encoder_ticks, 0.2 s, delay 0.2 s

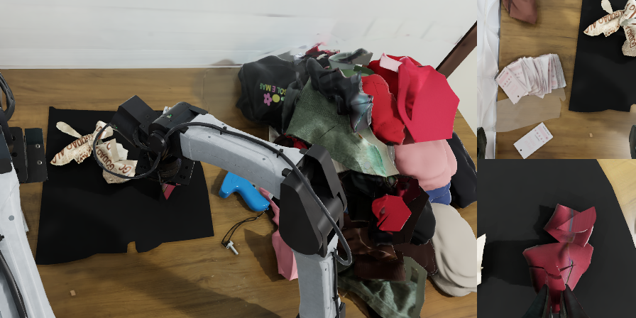R joints 38 120 99 -62 21 61, 376 -16 87, 31 -22 -92, -43 -90 7, 9. L joints 14 77 99 -83 7 11, 278 279 313, 49 0 -87, 1 -100 1, 98. Camera -102 201 872, 49 -38 -78, -28 -92 27
2479,3410,3169,1344,2292,2747,9,2202,2926,3177,1098,2123,2174,98

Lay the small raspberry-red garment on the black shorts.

2517,3499,3235,1296,2309,2836,0,2202,2926,3177,1098,2123,2174,98
